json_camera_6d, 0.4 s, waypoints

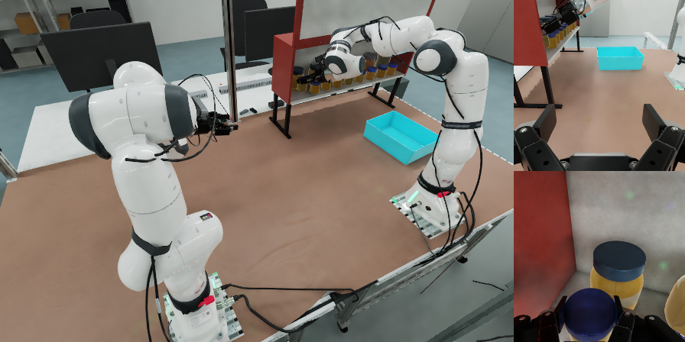R 242 -491 1442, -62 -10 78, 71 -48 51, 56. L -96 -202 1098, 87 -16 46, 46 61 -65, 88. Camera 950, 1 -73 -69
{"right": {"position": [0.242, -0.491, 1.442], "rotation": [-0.325, -0.872, -0.367, 0.714, -0.481, 0.509], "gripper": 0.056}, "left": {"position": [-0.096, -0.202, 1.098], "rotation": [0.174, -0.775, -0.607, 0.456, 0.610, -0.648], "gripper": 0.088}}

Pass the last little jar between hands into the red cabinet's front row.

{"right": {"position": [0.225, -0.472, 1.449], "rotation": [-0.324, -0.872, -0.367, 0.715, -0.480, 0.509], "gripper": 0.016}, "left": {"position": [-0.095, -0.203, 1.098], "rotation": [0.174, -0.774, -0.608, 0.456, 0.611, -0.647], "gripper": 0.088}}
